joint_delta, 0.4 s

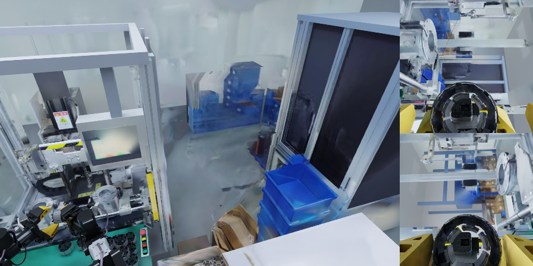R joints 21 68 35 32 -21 90, 338 -31 282, 73 68 -3, -3 0 -100, 60. L joints -23 68 35 32 20 -91, 336 26 287, 74 -68 -1, 2 0 100, 94. Camera -448 -399 1104, 81 -24 -53, -29 -96 0

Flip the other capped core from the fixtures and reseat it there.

R500500500500500500459 L498512496513497496499
